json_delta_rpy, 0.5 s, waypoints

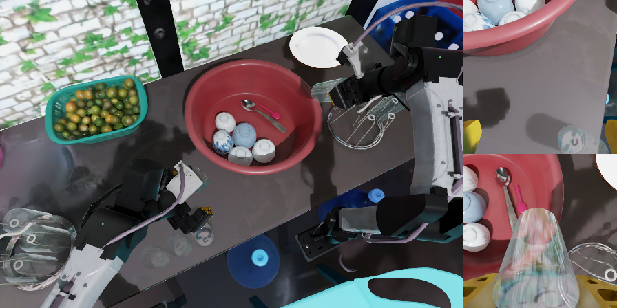R 301 -428 285, 56 5 -83, 18 -98 6, 55. L 225 21 199, 15 -63 -76, -96 -28 4, 92. Camera 41 4 808, 37 -17 -91, -41 -91 0

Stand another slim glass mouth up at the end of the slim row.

{"right": {"position": {"x": -3.1, "y": 195.4, "z": 16.1}, "rotation": {"roll": 32.9, "pitch": -24.2, "yaw": 19.7}, "grip": 0.47}, "left": {"position": {"x": 35.9, "y": 4.8, "z": 79.3}, "rotation": {"roll": -44.1, "pitch": -8.6, "yaw": -7.1}, "grip": 1.00}}
